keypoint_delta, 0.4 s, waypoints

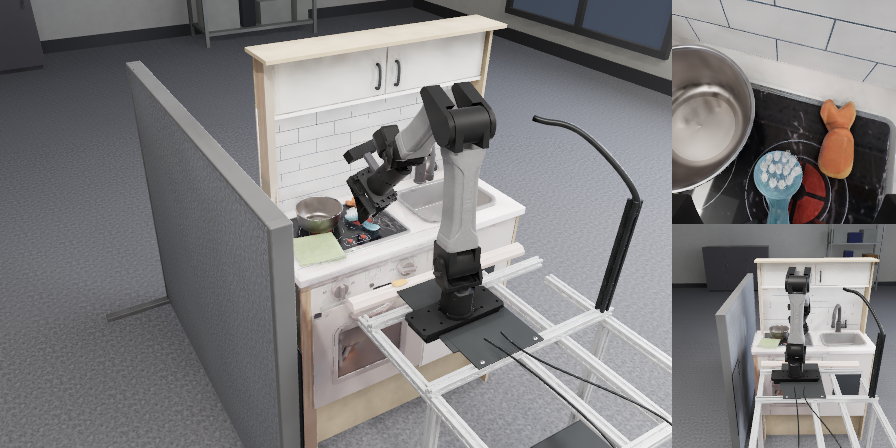R 85 771 1268, -46 77 45, 70 0 72, 42. Camera 801, 0 53 85, 100 -1 0

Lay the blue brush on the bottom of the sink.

R493508501498502495505503500
